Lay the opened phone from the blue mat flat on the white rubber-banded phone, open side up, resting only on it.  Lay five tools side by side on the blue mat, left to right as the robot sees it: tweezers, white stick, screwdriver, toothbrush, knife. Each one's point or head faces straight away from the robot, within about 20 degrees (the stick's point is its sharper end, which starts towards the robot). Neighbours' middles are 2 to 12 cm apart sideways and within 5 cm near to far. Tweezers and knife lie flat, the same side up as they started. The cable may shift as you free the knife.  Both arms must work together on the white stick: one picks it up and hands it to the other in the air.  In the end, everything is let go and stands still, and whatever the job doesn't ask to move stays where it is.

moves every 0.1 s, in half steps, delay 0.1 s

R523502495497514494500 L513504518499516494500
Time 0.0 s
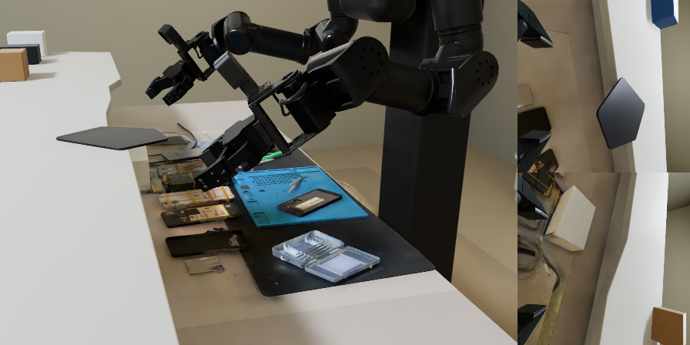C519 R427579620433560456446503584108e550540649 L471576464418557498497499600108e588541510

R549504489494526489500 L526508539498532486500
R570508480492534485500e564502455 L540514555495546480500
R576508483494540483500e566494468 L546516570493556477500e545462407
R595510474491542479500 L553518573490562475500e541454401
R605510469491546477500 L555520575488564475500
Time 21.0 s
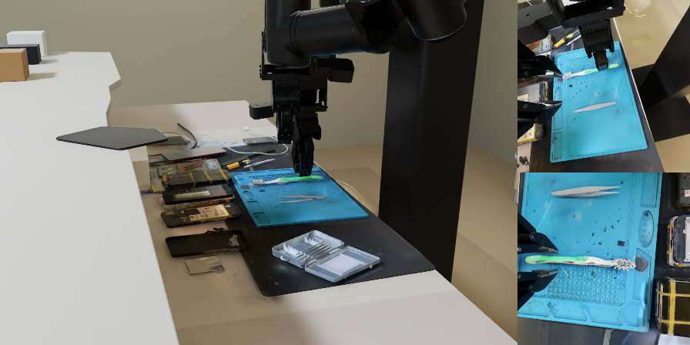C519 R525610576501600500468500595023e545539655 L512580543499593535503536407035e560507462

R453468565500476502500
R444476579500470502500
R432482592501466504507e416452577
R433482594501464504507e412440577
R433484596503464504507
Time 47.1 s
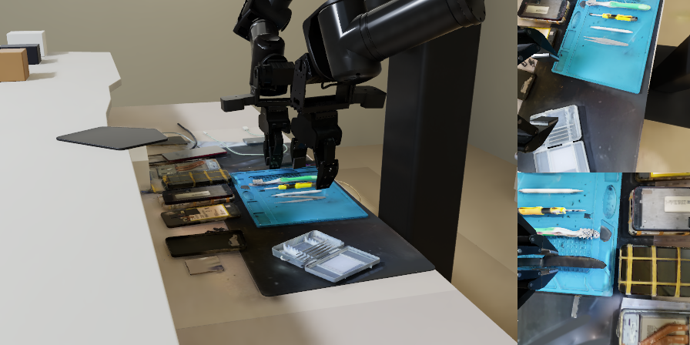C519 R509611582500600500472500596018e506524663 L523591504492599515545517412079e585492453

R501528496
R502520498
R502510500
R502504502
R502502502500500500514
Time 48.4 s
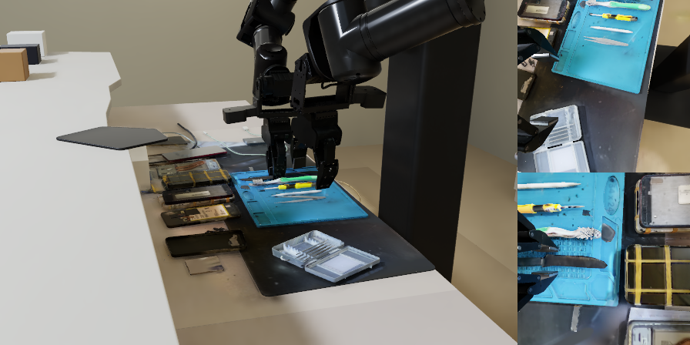C519 R510614582500600501473499596028e508525662 L523591504492599515545517412079e585492453

R496438501492502501510
R490426503486502502510
R490424514480502503534
R490424516474502504529
R491436520476502503533
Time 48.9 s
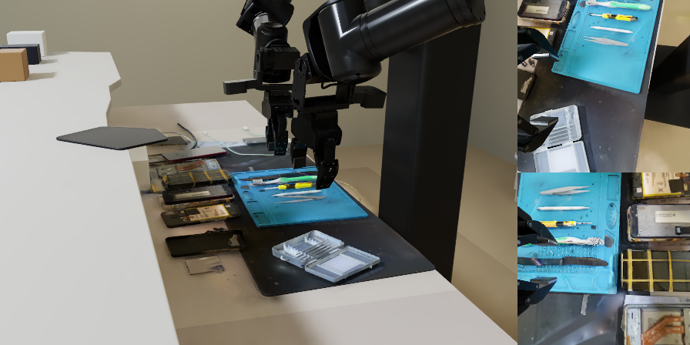C519 R509599583499599489474511596053e507519671 L523591504492599515545517412079e585492453

R492448515480500503519
R493470509490500503511
R495490505
hold
hold
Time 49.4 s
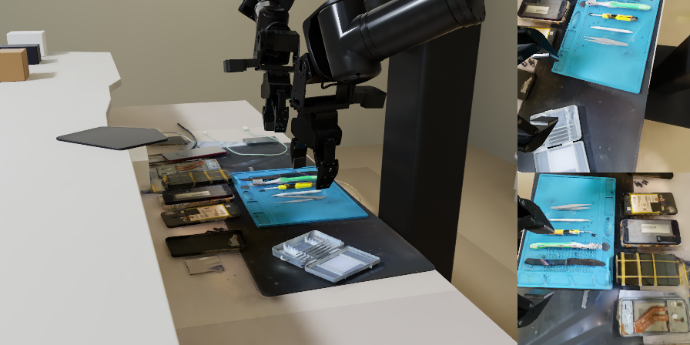C519 R508590585497598478474520594079e509512681 L523591504492599515545517412079e585492453

hold
hold
hold
hold
hold
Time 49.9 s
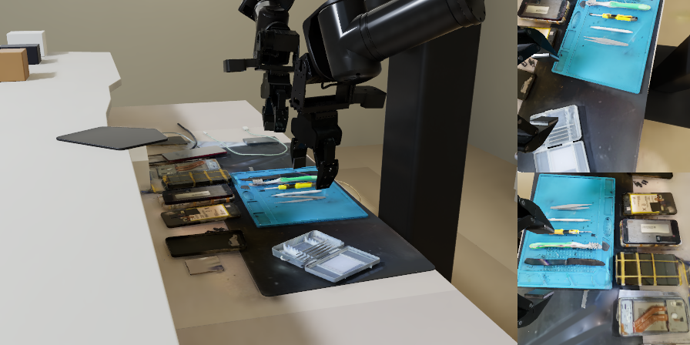C519 R508590585497598478474520594079e509512681 L523591504492599515545517412079e585492453

hold
hold
hold
hold
hold
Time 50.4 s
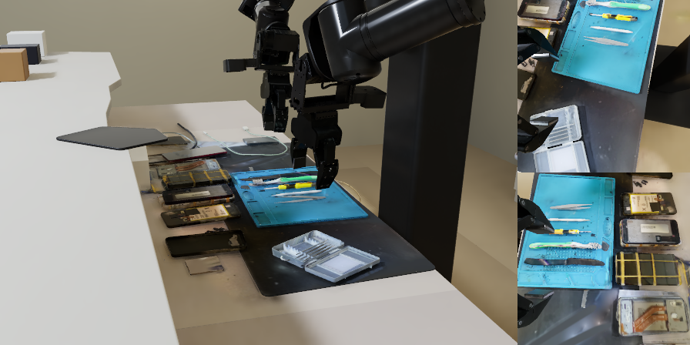C519 R508590585497598478474520594079e509512681 L523591504492599515545517412079e585492453

hold
hold
hold
hold
hold
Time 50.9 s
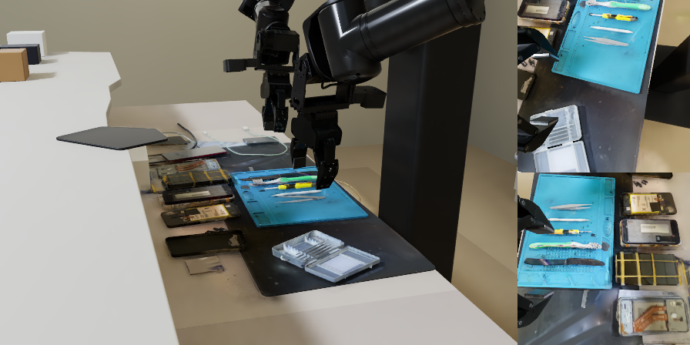C519 R508590585497598478474520594079e509512681 L523591504492599515545517412079e585492453

done
